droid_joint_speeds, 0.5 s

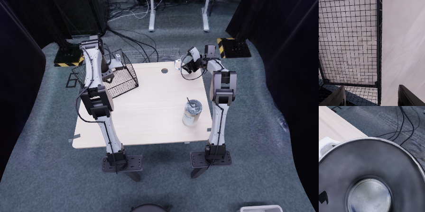R joints -5 134 103 -17 -38 -33, 590 -177 95, 59 57 -58, 69 -72 0, 83. L joints 8 122 128 -89 0 72, 425 293 200, 14 2 -99, -89 -44 -13, 55. Camera -196 25 949, 49 0 -87, -5 -100 -2

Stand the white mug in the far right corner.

[0.00, 0.01, -0.02, 0.03, 0.02, 0.01, 0.22, 0.00, 0.00, 0.00, 0.00, 0.00, 0.00, 0.45]
